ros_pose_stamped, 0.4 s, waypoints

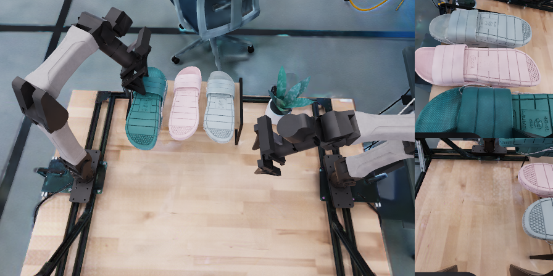R -13 -127 263, -3 73 -68, 100 3 0, 73. L 245 234 269, -14 -65 -75, -98 -1 18, 70. Camera -314 23 1041, 43 0 -90, 2 -100 1
right_pose: {position: {x: -0.0126, y: -0.1270, z: 0.2633}, orientation: {x: -0.637, y: -0.658, z: -0.277, w: 0.290}}
right_gripper: {position: 0.0731}
left_pose: {position: {x: 0.2452, y: 0.2341, z: 0.2694}, orientation: {x: 0.685, y: -0.635, z: 0.184, w: 0.305}}
left_gripper: {position: 0.0699}

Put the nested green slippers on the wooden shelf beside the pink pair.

right_pose: {position: {x: -0.0125, y: -0.1269, z: 0.2636}, orientation: {x: -0.639, y: -0.657, z: -0.271, w: 0.294}}
right_gripper: {position: 0.0740}
left_pose: {position: {x: 0.2880, y: 0.2373, z: 0.2413}, orientation: {x: 0.692, y: -0.631, z: 0.162, w: 0.311}}
left_gripper: {position: 0.0449}
